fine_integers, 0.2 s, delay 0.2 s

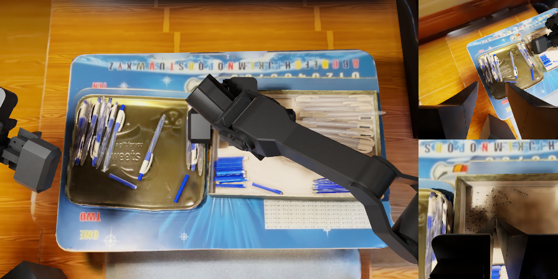R 354 -24 21, 41 0 -91, 0 -100 0, 1. L 257 296 244, 51 -24 -83, -43 -90 0, 38. Camera 27 29 913, 31 0 -95, 1 -100 0
35371,-2428,2071,30697,41,6632,128,25735,29594,24360,28176,-6400,8617,3785

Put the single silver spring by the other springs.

35301,-2457,3233,30693,42,6648,1336,27079,25477,19802,28465,-5829,8264,3847
